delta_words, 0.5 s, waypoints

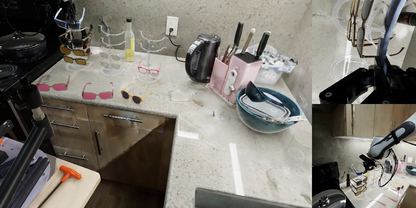R -405 350 1073, 5 94 35, -1 -35 94, 7. Camera 613, 3 63 78, 100 -5 0

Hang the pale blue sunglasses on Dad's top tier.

R left 2 down 5 away 6 tipleft 1 close 7
